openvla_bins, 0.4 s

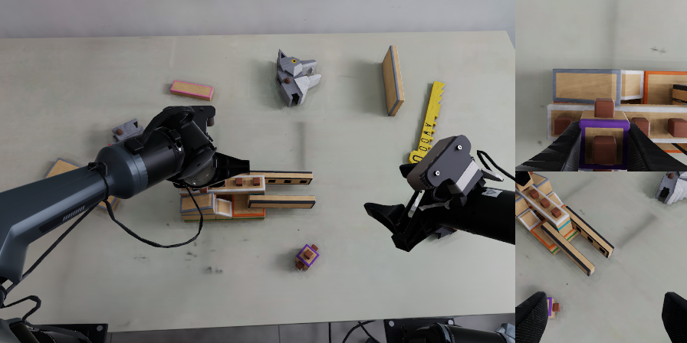R 196 28 541, -52 -14 84, 70 -63 33, 80. L -96 8 659, -3 18 98, 100 -2 3, 31. Camera 717, 2 -44 -90

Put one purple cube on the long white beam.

128 128 128 128 128 128 208 127 130 134 128 128 128 0
